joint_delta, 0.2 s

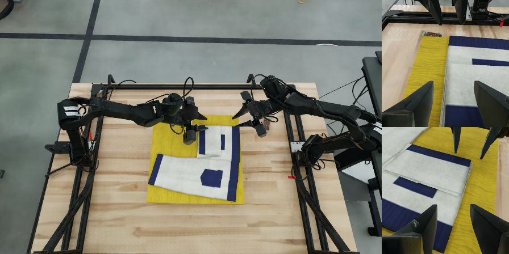R joints -45 73 35 -10 -49 -45, 117 -164 157, -22 84 -49, 95 30 9, 31. L joints 17 107 61 17 13 6, 112 -38 151, 3 -88 -47, -100 -4 1, 37. Camera -306 15 1041, 41 0 -91, 0 -100 0

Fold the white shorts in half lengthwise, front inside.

R515473445594537608505 L501518485534502500499
